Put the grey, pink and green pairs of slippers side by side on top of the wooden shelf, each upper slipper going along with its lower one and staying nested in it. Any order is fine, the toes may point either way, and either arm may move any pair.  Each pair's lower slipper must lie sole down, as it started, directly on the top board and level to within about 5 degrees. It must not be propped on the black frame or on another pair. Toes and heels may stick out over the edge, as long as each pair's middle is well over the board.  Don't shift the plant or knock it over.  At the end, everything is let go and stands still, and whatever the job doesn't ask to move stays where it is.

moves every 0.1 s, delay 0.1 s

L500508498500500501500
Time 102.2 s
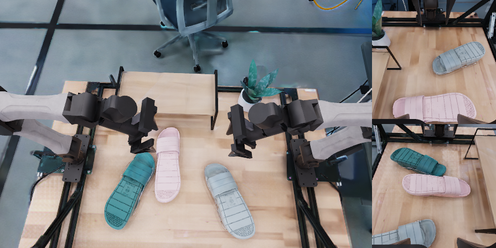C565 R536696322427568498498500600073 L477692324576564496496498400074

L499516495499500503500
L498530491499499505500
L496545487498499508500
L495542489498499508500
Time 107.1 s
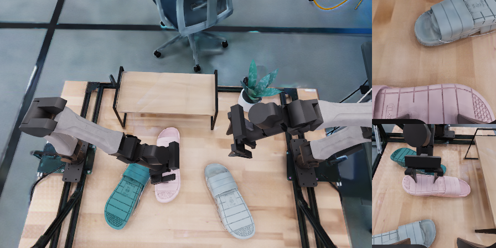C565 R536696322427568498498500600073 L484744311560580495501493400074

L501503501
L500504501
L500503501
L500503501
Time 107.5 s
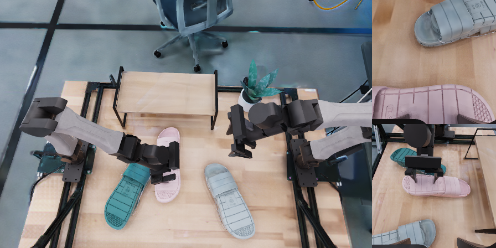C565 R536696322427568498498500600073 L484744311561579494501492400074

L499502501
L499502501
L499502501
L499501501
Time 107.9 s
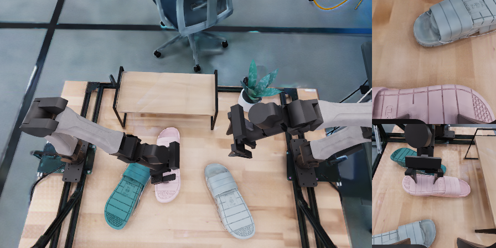C565 R536696322427568498498500600073 L484744311561579494500492400074

L499501501
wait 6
L499501496
L499502492
L499501481
L500501471
L500501462
L499501455
L496503459497500503500
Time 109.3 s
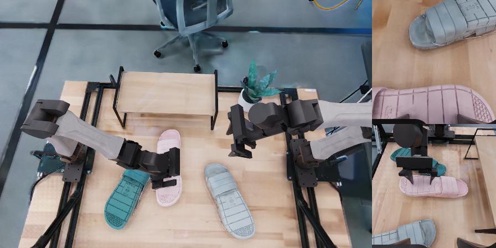C565 R536696322427568498498500600073 L486744304563578497500496400074

L494504467496500504500
L492500478496500504500
L491496486497500504500
L491488488497500504500
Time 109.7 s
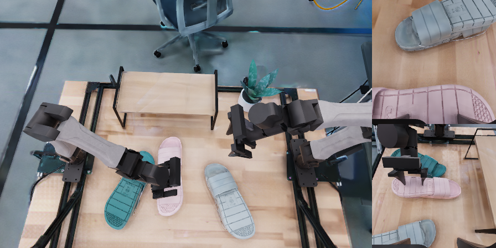C565 R536696322427568498498500600073 L486744298563578497501495400074

L492481489498501504500
L493469497498501503500
L495458506497501502500
L493460520499501499500
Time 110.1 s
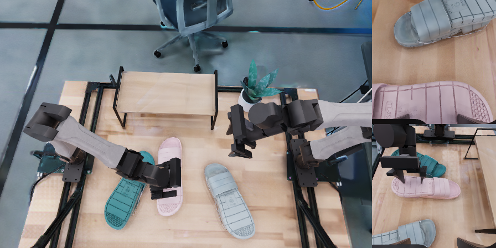C565 R536696322427568498498500600073 L483742298558582496501495400074

L493465531501501497500
L493475532503501497500
L488486534504502498500
L486492533505503500500
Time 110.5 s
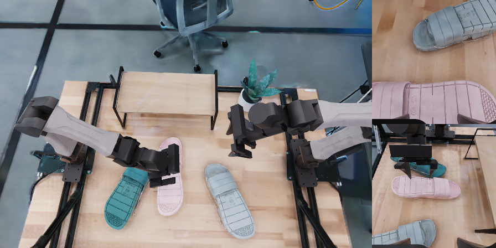C565 R536696322427568498498500600073 L483735309559581500503498400074

L486491531504504499500
L493486519503504497500
L496485514502504496500
L497485512502503496500
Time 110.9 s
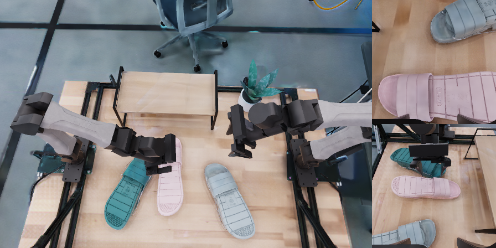C565 R536696322427568498498500600073 L479736319557582503502503400074

L496487512501503496500
L497487512501502496500
L498486509501502496500
L500485506501502496500
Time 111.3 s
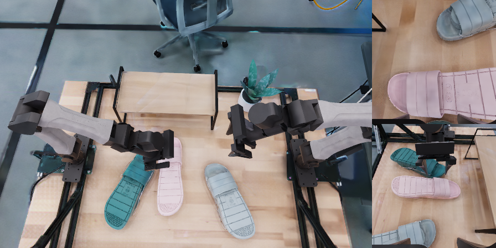C565 R536696322427568498498500600073 L477737324557582505502505400074

L500486505500502496500
L499486506500502496500
L498487506500501496500
L499487503500501496500
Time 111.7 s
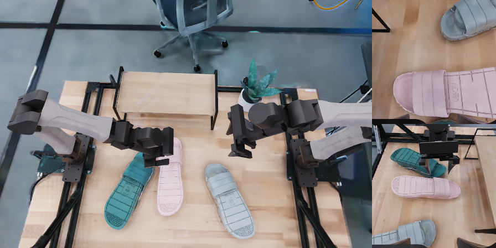C565 R536696322427568498498500600073 L477736327557582505501506400074

L500486500500501496500
L501486498500502496500
L501487498499501496500
L501486498499501496500
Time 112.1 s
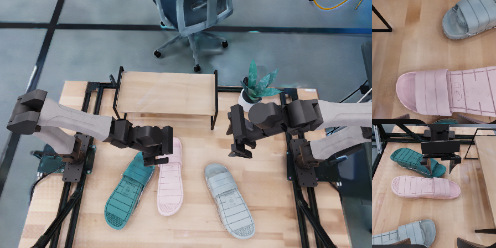C565 R536696322427568498498500600073 L477736328557582506501506400074

L501486498499501496500
L501488498499501496500
L501493498
L500498499
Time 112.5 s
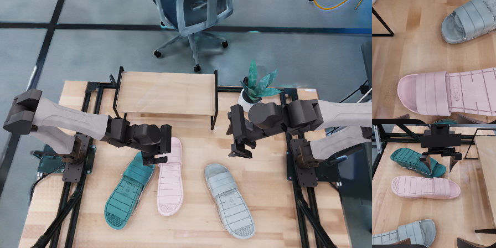C565 R536696322427568498498500600073 L477733327560580505500506400074

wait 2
L509508501
L516514502500499500500
L522518502
L525515502
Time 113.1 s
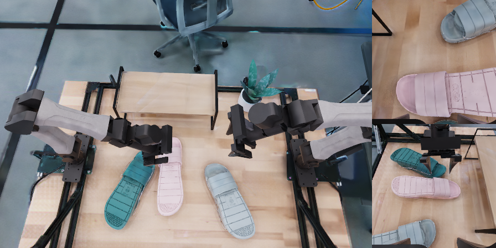C565 R536696322427568498498500600073 L477736327558581504500505400074

L526506502500499496500
L524501502500499494500
L523499502500499493500
L519501502500499494500
